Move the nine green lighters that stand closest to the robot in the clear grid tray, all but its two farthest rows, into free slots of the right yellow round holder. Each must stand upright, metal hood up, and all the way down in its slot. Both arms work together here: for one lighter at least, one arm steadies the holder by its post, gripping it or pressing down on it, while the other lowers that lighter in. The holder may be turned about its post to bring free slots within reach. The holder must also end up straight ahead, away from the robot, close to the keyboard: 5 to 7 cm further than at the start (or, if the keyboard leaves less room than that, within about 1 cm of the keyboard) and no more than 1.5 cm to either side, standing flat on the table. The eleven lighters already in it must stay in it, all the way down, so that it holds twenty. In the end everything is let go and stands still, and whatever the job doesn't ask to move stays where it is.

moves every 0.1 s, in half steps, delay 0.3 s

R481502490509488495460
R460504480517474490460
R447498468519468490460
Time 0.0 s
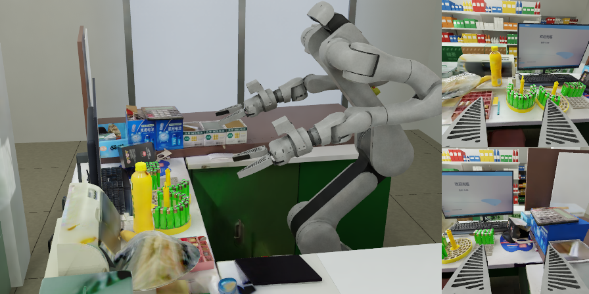C520 R492658766407535490490501600119e655611763 L508659638407537492490498600118e670605652

R443496466519468490460
R443496468519468490460
R441494470519466492475
R443496470521466492492
R443500472521468490500
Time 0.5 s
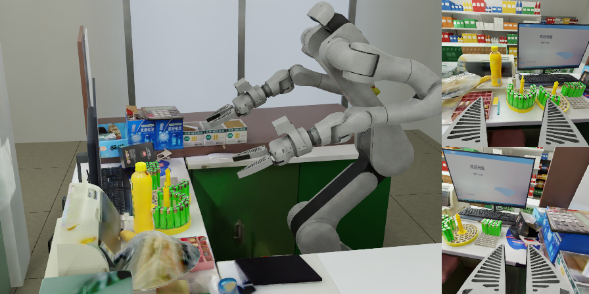C520 R483661761415547477468489594035e640630778 L508659638407537492490498600118e670605652

R442500474521468490500
R442498480523468492500e341490602
R444500478523468492500e349466595
R446504478523470490500
R444504482523470490500
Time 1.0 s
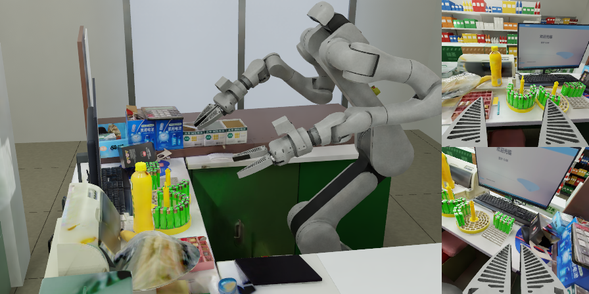C520 R471663753429560463442479579017e603643802 L508659638407537492490498600118e670605652

R441500484523470490500
R439496484523468492500
R435492485523470494500e379404540
R433490487521470494500
R426480492521472496500
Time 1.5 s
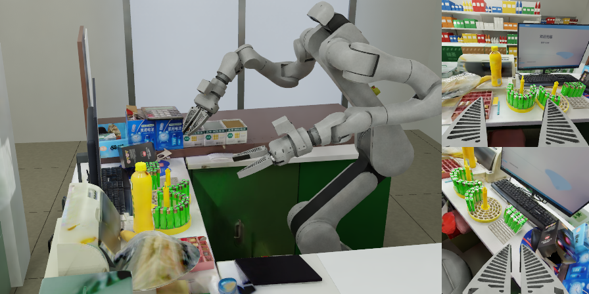C520 R461668746449575457420475554017e569631819 L508659638407537492490498600118e670605652

R419472489520472500500
R419470482520470500500
R424474474518470498500
R427476468517470496500
R450476477508482499500
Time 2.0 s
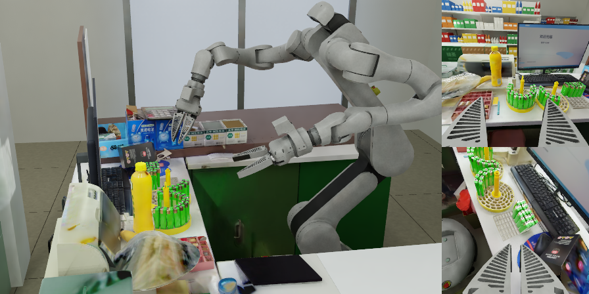C520 R452675741470587462406478525017e543615820 L508659638407537492490498600118e670605652

R458482478508482501500
R470504483513480495500e447460466
R466500476511480495500e446454462
R461476486504490502500
R475486487504490500500
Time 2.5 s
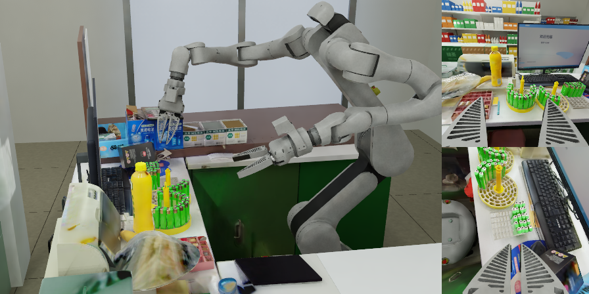C520 R441675737481592467402481505017e526610810 L508659638407537492490498600118e670605652

R487502491506490497500
R485502488506490497500e472466479
R487502491506492499500e475462485
R475484493504492502500
R481490490502492500500
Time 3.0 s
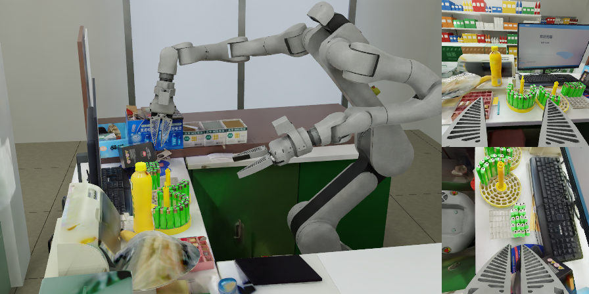C520 R436676734488595472401485492017e518604803 L508659638407537492490498600118e670605652

R489500491504492498500
R490502495504494498500e482470484
R494500495e487470493
R484482496
R494492497
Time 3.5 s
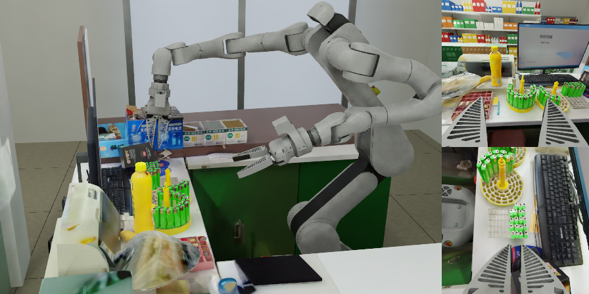C520 R435678732493597476402489484017e513599798 L508659638407537492490498600118e670605652

hold
hold
Re494470503
Re491440509
R484480500e489422505
R486482501e488418501
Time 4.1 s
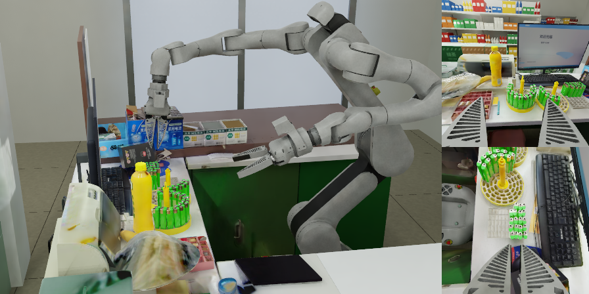C520 R434679732493597476402489483017e511594798 L508659638407537492490498600118e670605652

R482480498e490412495
R476472498497502506500e491404491
R476472498497504506500e492398485
R481482508500504504500e494396479
R486492515e495388471
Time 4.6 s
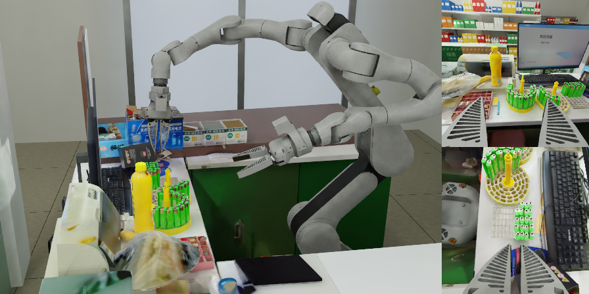C520 R436680732495597477402491481017e510581799 L508659638407537492490498600118e670605652

R482490520500506504500e496374461
R475486526499508506500e497366451
R469482531499510506500e498378458
R460478538501512508500e502390464
R451472543501514510500e503402472
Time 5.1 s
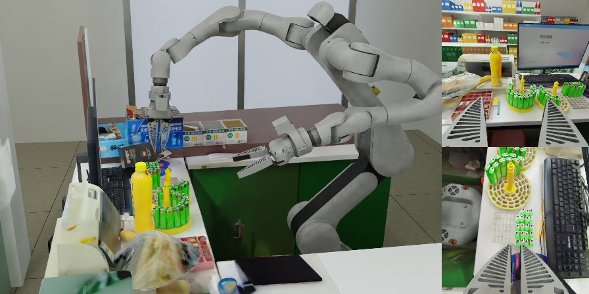C520 R438680728497597476403492478017e508571795 L508659638407537492490498600118e670605652

R447468545501516512500
R445466547501516512500
R455476548501516508500e507438489
R463486548501514506500e507442489
R453476541499514510500
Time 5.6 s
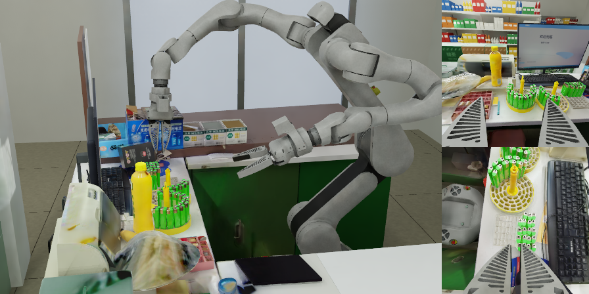C520 R438680726497597476403491477017e507564792 L508659638407537492490498600118e670605652

R449470543499514510500
R453474547501516510500
R470486537501512506500
R486498535502508502500
R493504529
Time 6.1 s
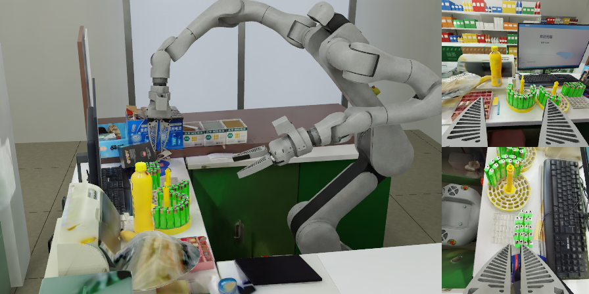C520 R436678727495597475403490479017e507560790 L508659638407537492490498600118e670605652

R494502517
R497502510
R499502508
R499502506
hold
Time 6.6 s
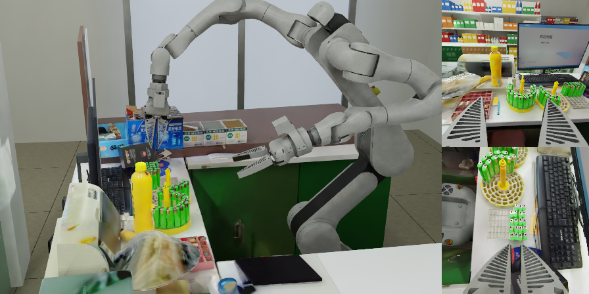C520 R433677731493597476402488483017e508557790 L508659638407537492490498600118e670605652

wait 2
R510516485
R519528472502500500500
R520526480
R516524484504500498500
R512524483
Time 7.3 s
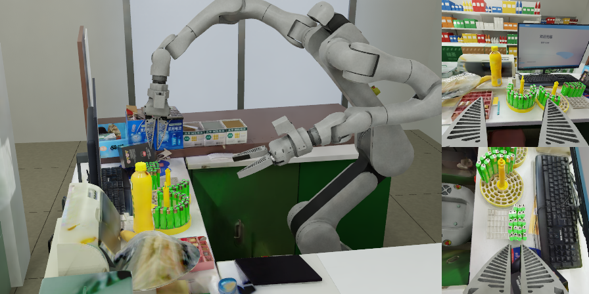C520 R434679730492597476402487483017e508557790 L508659638407537492490498600118e670605652

R516526482
R513522487
R511516493
R507514495502500500500
R505514494
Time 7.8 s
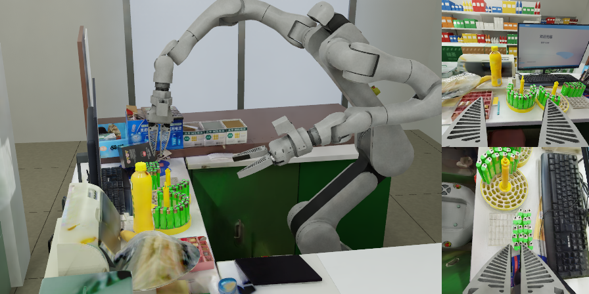C520 R437684726492597478402488483017e506558787 L508659638407537492490498600118e670605652

R507516495
R506516497502502498500
R506516497
R504514496
R502510498
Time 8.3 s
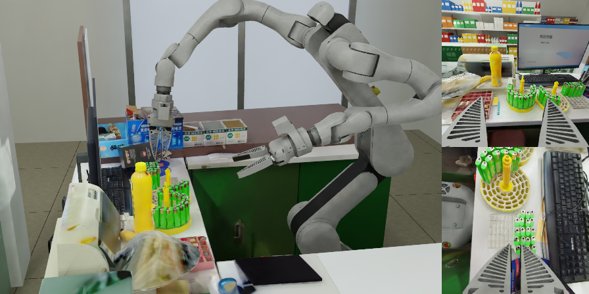C520 R438687725492597478402488483017e506559786 L508659638407537492490498600118e670605652

R500506500
R500502500
hold
hold
hold
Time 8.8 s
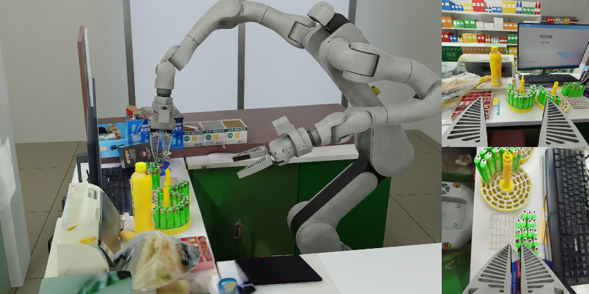C520 R438689724492597479402488483017e505560785 L508659638407537492490498600118e670605652

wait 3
R502504500
R502504500
R500504500
R500504500
R498504500
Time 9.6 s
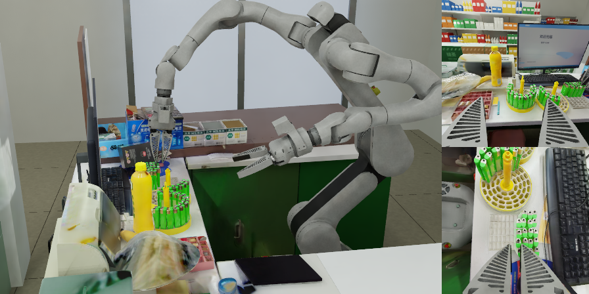C520 R438689724492598479402489483017e505560785 L508659638407537492490498600118e670605652

R498504500
R498504500
R498504500
R498506500
R500500500
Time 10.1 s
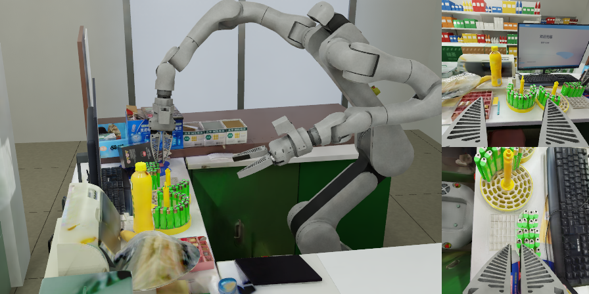C520 R439690724492598479402489483017e505561785 L508659638407537492490498600118e670605652

R500500500
R500498500
R500496500
hold
R504500502
R508500505
R515500506
R523500508
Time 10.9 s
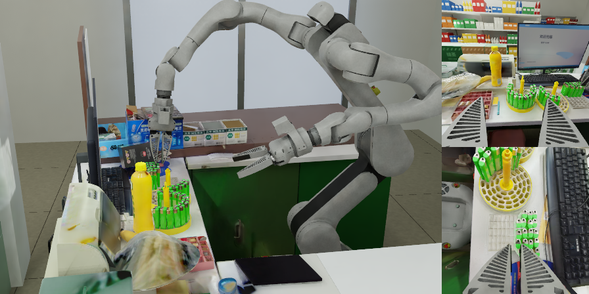C520 R438690724492597479402489484017e505561785 L508659638407537492490498600118e670605652

R517496510
R505490509
R490492485
R486498462
R495506469
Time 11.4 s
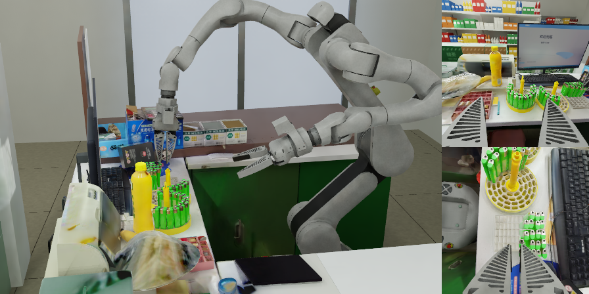C520 R442690724492597479402489483017e506559786 L508659638407537492490498600118e670605652

R505512492
R512506503
R518504502
R510494503
R504488504
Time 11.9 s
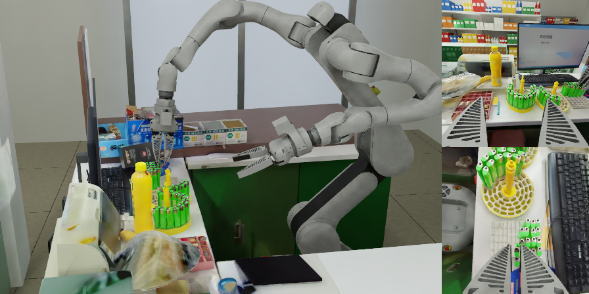C520 R441690719492597479402489483017e505560783 L508659638407537492490498600118e670605652

R492492485
R481498466
R491506471
R505512492
R514508501
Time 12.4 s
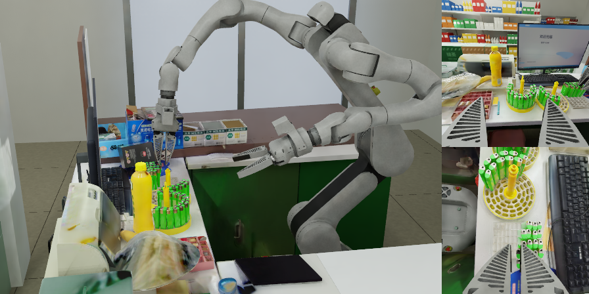C520 R441689717492597479402488484018e505559783 L508659638407537492490498600118e670605652

R520504500
R516496502
R506490505
R490492481
R482496460
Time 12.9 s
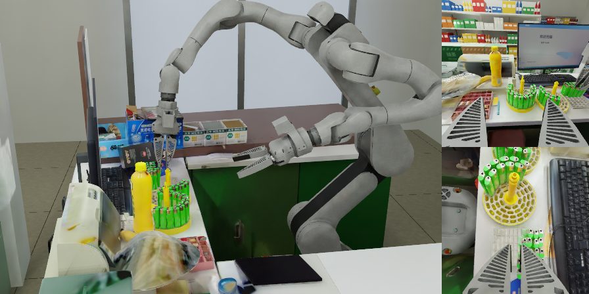C520 R444690714492597479402489483018e504560780 L508659638407537492490498600118e670605652

R490502465
R501508490
R508510501
R514506503
R517504506
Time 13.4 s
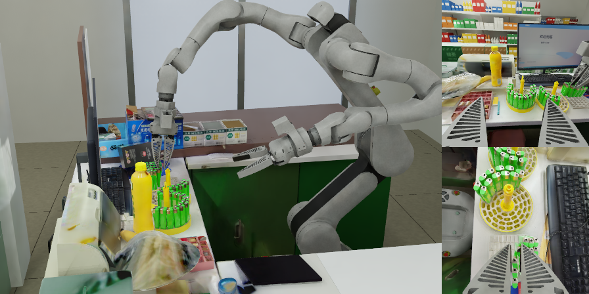C520 R442689709492597479402488483018e503561777 L508659638407537492490498600118e670605652

R514496505
R505490507
R487480511501500506500
R474472515499500510500
R478484514499500508500
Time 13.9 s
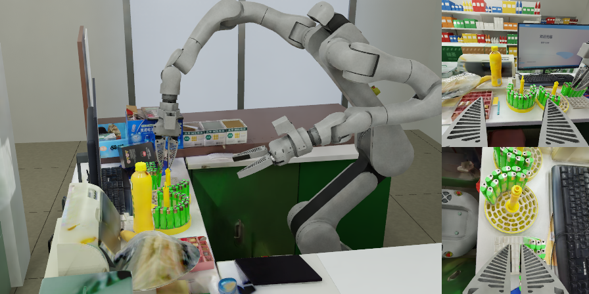C520 R445690708493597479402489483018e504560777 L508659638407537492490498600118e670605652

R487498507
R496506502
R496506502
R496502502
hold
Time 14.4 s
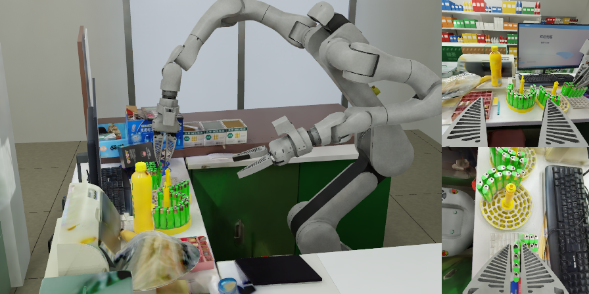C520 R442687710489597479402485484018e504558779 L508659638407537492490498600118e670605652

hold
hold
hold
hold
R498510500
R498520500
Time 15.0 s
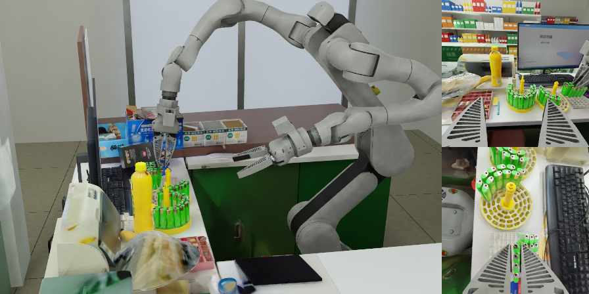C520 R442687710488597479403485483018e504558779 L508659638407537492490498600118e670605652

R500526500
R500522500
R500514500
R498508500
R498504500500500500483
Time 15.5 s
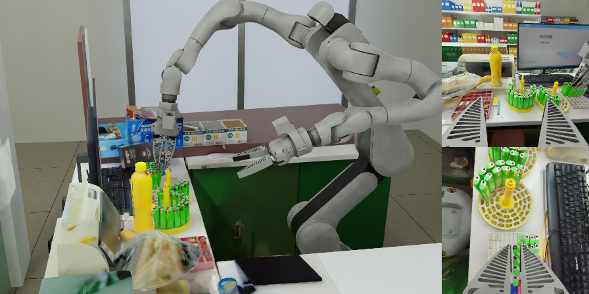C520 R441691710488597479403484483018e504560779 L508659638407537492490498600118e670605652

R502502500500500500483
R502502500500500500492
R502502500500500500492
R502502500500500498492
R504492500
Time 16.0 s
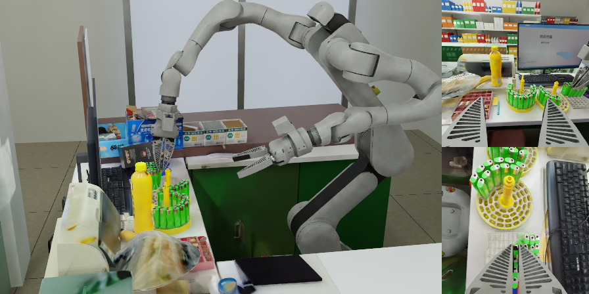C520 R441692710488597479403484483008e504561778 L508659638407537492490498600118e670605652

R506484501
R517470494500508498492
R528460487500516498493
R524460480498528496493
R512466481499536494493
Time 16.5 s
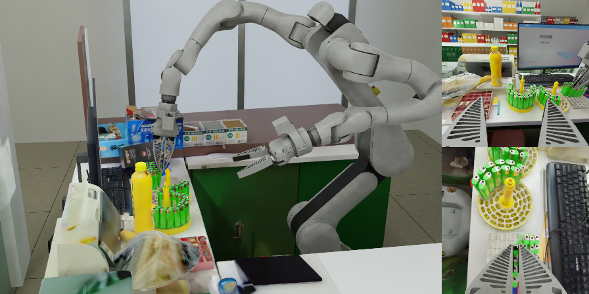C520 R442690710488597479403484484008e504560778 L508659638407537492490498600118e670605652

R506472481499540494492
R504474478499540494492
R502476478499540494492
R502480478499540494492
R504484476499540492492
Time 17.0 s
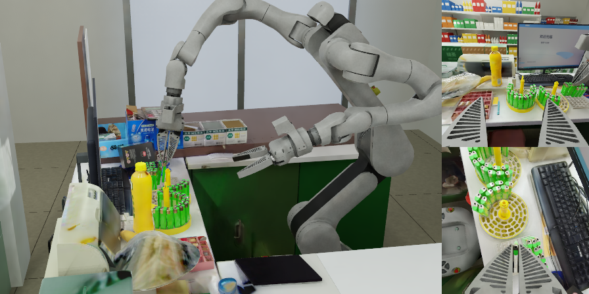C520 R446682705487597480401489512008e504556776 L508659638407537492490498600118e670605652

R503486474499540492492
R501490470499540492492
R501496470499540492493
R497504470499540492492
R497510470499538492492
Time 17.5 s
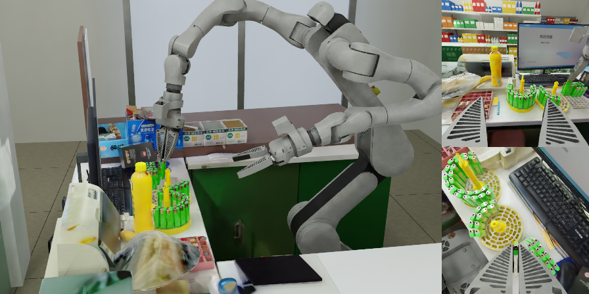C520 R445677698485597483412495546008e503558768 L508659638407537492490498600118e670605652

R497520474499532494492
R498524482499522494492
R501524488499516494492
R503518494500510496493
R506516497
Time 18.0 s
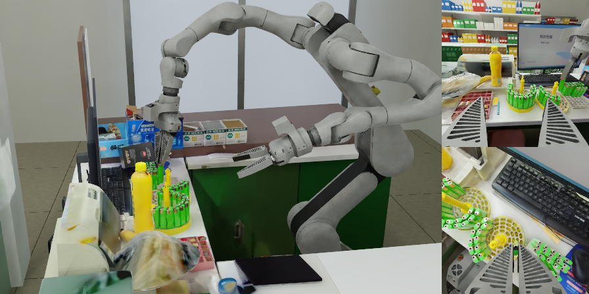C520 R443678691485598486431500572008e502564759 L508659638407537492490498600118e670605652

R506514499
R506514499
R504512498
R502512498
R502514498
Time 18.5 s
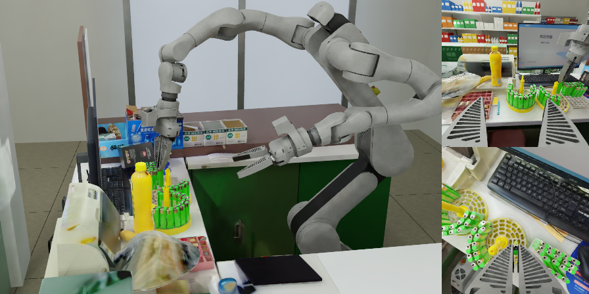C520 R443682690486598488435501576008e502568756 L508659638407537492490498600118e670605652

R502510496
R502504496
hold
hold
hold
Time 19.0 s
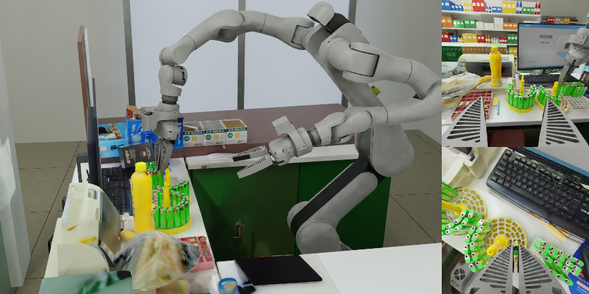C520 R443685690486598488435501576008e502570756 L508659638407537492490498600118e670605652

R502504496
R502508496
R500508498
R500506500
R500506500
R500506500
R500506500
R500504498
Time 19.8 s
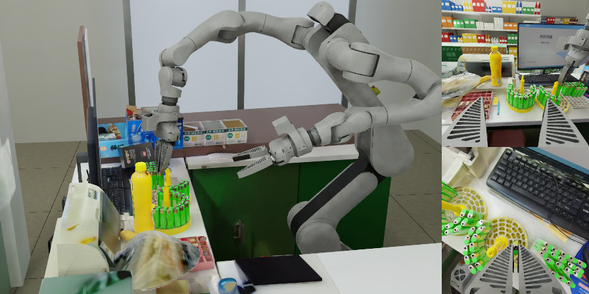C520 R443686690487598487435501576008e502571756 L508659638407537492490498600118e670605652

R500504498
R500504498
R500504498
R500504500
hold
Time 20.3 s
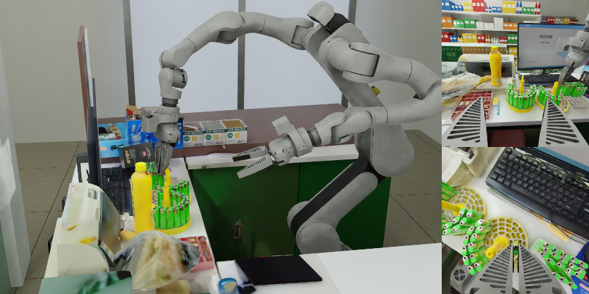C520 R443687690487598487435501576008e502571756 L508659638407537492490498600118e670605652

R500504500
R500506500
R500508500
R500508500
R500510500
R500510500
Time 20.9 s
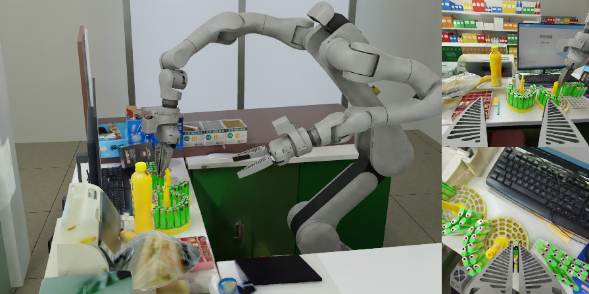C520 R443688690487598487435501576008e502572755 L508659638407537492490498600118e670605652

R500510500
R498506500
hold
hold
hold
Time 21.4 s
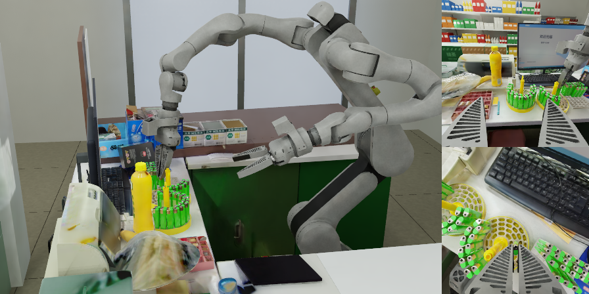C520 R443690690487598487435501576008e502573755 L508659638407537492490498600118e670605652

hold
R502502500500500500514
R502502500500500500505
hold
hold
hold
